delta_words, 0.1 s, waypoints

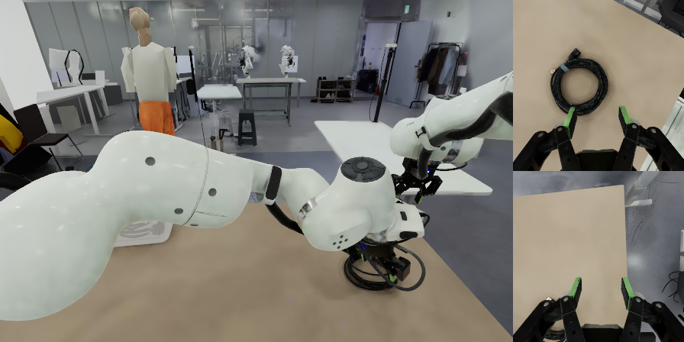R 489 446 706, 2 98 20, 100 0 -9, 61. L 305 488 466, 38 89 25, 55 0 -84, 66. Camera 578, 0 43 90, 100 0 0

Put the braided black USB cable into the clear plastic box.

R right 0 ccw 1 L right 9 down 4 near 3 cw 1 open 1
